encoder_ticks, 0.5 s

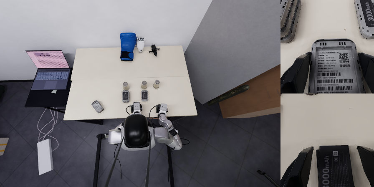R joints 17 -39 2 -48 61 39 -46, 231 -213 53, 80 -14 -58, -18 -98 0, 61. L joints -17 7 -50 -20 -47 34 75, 258 7 22, 81 0 -59, -1 -100 -1, 63. Camera 0 -15 1006, 35 -2 -94, -6 -100 0
2243,1610,2068,1497,2738,2495,1529,61,1857,2133,1479,1826,1511,2436,2896,63

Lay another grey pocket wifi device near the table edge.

2243,1610,2069,1497,2738,2495,1529,60,1852,2140,1479,1823,1510,2430,2896,52
